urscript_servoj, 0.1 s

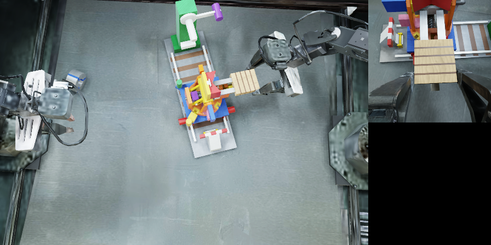R joints -48 -9 46 64 48 -107, 140 -149 119, -20 71 -67, 96 28 1, 53. L joints -8 -47 41 4 65 -10, -15 252 220, -1 -48 -87, 100 1 -2, 16. Camera -184 7 948, 25 1 -97, 5 -100 1
servoj([-0.8365, -0.1642, 0.7993, 1.1149, 0.8299, -1.8589]) # right
rq_move(46) # right
servoj([-0.1333, -0.8280, 0.7243, 0.0708, 1.1407, -0.1757]) # left
rq_move(193) # left

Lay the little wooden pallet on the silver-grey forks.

servoj([-0.8137, -0.1554, 0.7868, 1.1210, 0.8157, -1.8438]) # right
rq_move(207) # right
rq_move(191) # left
